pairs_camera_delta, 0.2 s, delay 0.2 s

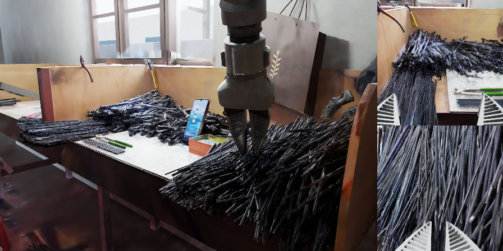R 129 49 630, 15 83 53, 92 8 -38, 17. L -557 -107 1034, 63 24 73, 73 13 -67, 119. Camera 314, 0 -98 -22

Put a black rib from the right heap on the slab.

R: position x=-2 y=+2 z=+2 rotation rx=+0.2 ry=+0.1 rz=+0.3 grip=-1 | L: grip=-1
